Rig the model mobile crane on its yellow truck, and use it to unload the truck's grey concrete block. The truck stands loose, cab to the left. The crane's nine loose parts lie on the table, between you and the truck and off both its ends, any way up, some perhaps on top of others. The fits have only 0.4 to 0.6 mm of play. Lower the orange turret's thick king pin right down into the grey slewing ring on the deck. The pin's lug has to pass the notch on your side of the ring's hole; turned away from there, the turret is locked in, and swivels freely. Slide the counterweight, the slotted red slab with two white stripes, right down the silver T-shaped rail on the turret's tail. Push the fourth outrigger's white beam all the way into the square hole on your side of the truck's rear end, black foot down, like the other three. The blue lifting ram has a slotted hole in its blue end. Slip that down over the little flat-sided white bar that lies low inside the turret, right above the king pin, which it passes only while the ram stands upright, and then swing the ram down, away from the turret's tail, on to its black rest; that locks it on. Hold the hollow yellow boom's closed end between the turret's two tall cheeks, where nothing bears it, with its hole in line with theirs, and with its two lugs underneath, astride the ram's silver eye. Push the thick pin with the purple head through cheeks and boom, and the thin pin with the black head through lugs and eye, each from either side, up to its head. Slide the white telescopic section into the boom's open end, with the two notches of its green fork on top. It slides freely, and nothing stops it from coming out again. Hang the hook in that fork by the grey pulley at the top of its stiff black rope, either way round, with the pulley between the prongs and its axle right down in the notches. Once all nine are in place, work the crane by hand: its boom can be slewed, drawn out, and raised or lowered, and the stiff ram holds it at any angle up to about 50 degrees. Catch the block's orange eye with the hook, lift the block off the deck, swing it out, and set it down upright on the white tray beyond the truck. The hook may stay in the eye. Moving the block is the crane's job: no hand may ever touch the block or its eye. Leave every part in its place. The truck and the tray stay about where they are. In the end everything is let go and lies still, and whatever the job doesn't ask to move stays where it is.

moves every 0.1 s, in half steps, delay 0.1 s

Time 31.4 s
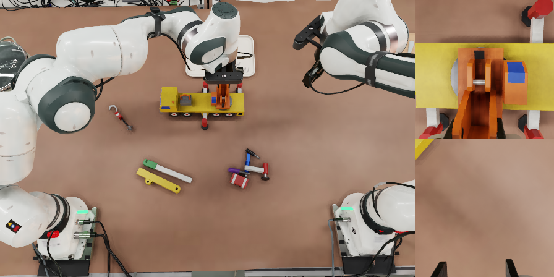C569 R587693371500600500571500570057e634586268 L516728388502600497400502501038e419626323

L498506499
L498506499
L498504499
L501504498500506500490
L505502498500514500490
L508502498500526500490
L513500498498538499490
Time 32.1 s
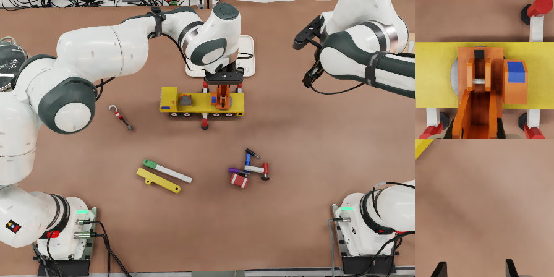C569 R587693371500600500571500570057e634586268 L516728388501600498400501504038e420627323

L515500497498546499490
L516500495496548500490
L514500494495542502490
L512500495495536502490
L507500495493526501490
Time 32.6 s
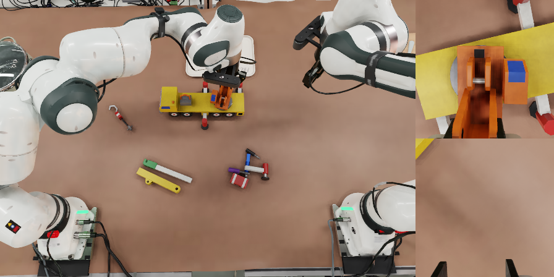C569 R587693371500600500571500570057e634586268 L519728387501600500404501528038e420628323

L505500496493518501490
L502500496493510501490
L501500498493508501490
L501500498493508501490
L501500498493508501490
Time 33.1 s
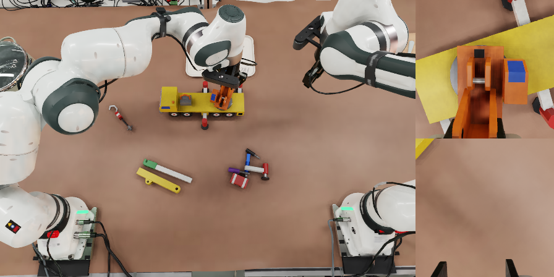C569 R587693371500600500571500570057e634586268 L519728387501600499406501533038e421629323

L499500497495506502490
hold
hold
hold
hold
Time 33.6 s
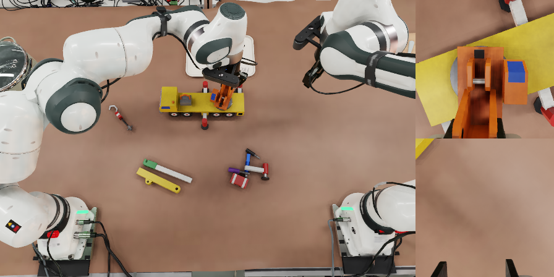C569 R587693371500600500571500570057e634586268 L520728387500600497406501535038e421631324

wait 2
L498500499503496499490
L497500501507492499490
L497500501507492499514
L497500501507492499511
L497500501505492498511
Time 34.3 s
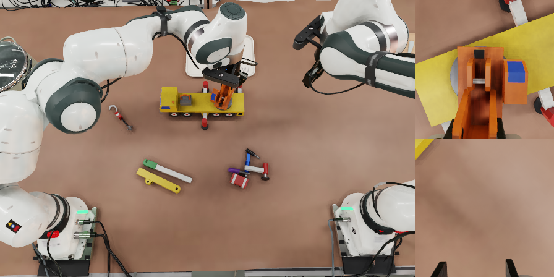C569 R587693371500600500571500570057e634586268 L520728387500600497406501535042e421631324

L497498501505492498506
L494490506505494498500
L492482511506496501500
L489480512
L490486511
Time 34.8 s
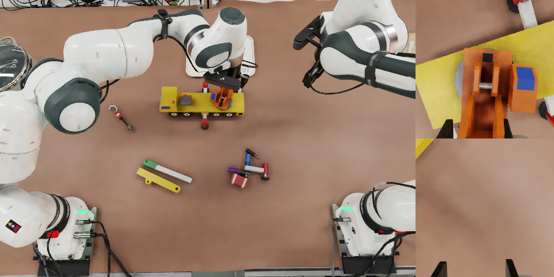C569 R587693371500600500571500570057e634586268 L520729386501600499405502532049e421630324

L493494505
L495502502
L498506499
L501496498
L503482499
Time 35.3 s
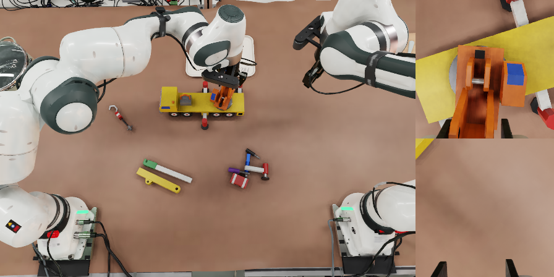C569 R587693371500600500571500570057e634586268 L519728387500600500405500532049e420627323

L504448500
L503416499
L505394482498490499488
L512382464495480497488
L524426416491450495489
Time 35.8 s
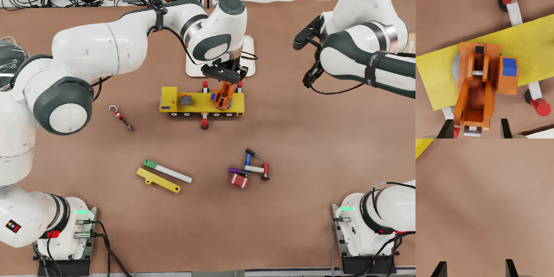C569 R587693371500600500571500570057e634586268 L519715387500600503404500528037e419623320

L534476371487424491500
L539522337485406490500
L539544324483400489500
L534546325482396491500
L529538334482394491500
